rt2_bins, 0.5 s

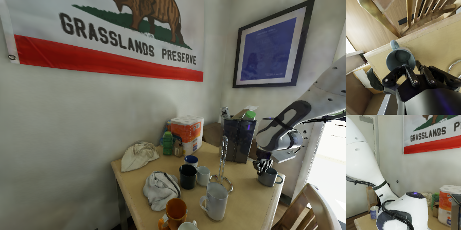R 467 -281 69, -3 -7 -100, 35 93 -7, 32. Camera 344 507 544, 77 -60 -21, -61 -79 1

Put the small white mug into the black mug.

0 126 143 169 128 126 116 164
